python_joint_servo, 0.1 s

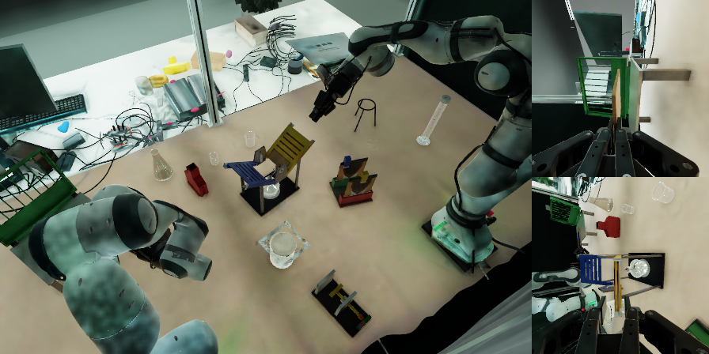R joints -8 12 19 -115 57 112 -31, 531 -230 292, -14 81 -57, 10 -56 -82, 29. L joints 5 27 -26 -152 123 82 -82, 506 581 140, 74 67 -2, 0 -2 -100, 6. Camera -189 381 1154, 52 -29 -80, -49 -87 0
right.servo_j([-0.134, 0.213, 0.326, -2.007, 0.991, 1.949, -0.534])
right.gripper.move(0.029)
left.servo_j([0.090, 0.479, -0.454, -2.653, 2.143, 1.426, -1.430])
left.gripper.move(0.006)

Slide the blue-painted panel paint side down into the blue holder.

right.gripper.move(0.030)
left.servo_j([0.144, 0.148, -0.568, -2.732, 1.969, 1.757, -1.353])
left.gripper.move(0.000)
